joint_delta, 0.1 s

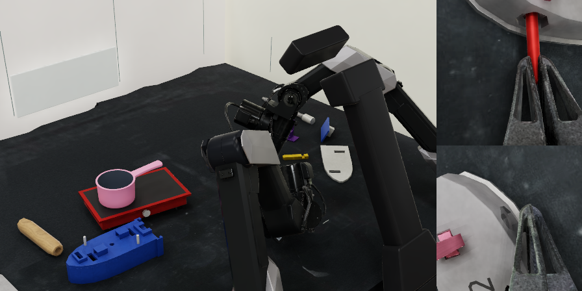R joints 37 115 -97 32 14 -28, 364 -15 27, -1 58 -82, 88 -39 -28, 0. L joints -64 109 -29 -64 42 -36, 254 2 26, 69 -40 -60, -6 -86 50, 7. Camera -491 881 843, 64 -60 -49, -68 -73 0

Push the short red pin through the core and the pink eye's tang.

R500500500499500500500 L496500502501499501493
